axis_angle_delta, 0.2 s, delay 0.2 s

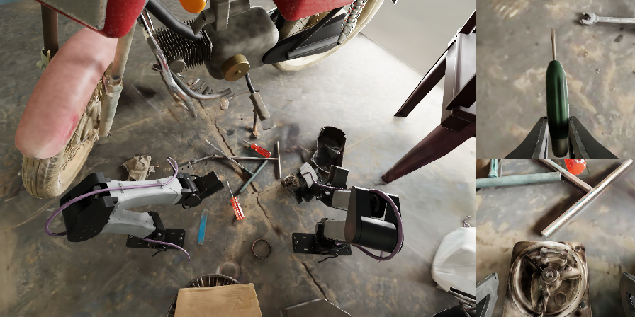R 239 -226 45, 57 56 -60, 71 -70 2, 89. L 189 187 81, 57 24 -79, 44 -90 5, 14. Camera -186 1 908, 52 1 -85, 3 -100 1

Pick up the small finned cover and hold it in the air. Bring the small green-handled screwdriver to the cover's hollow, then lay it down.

right position: 0.2 0.3 -1.3; rotation: -0.36 0.27 -0.89 1.6; gripper: 9.0
left position: 0.0 0.0 0.0; rotation: -0.58 0.80 -0.16 0.1; gripper: 0.0
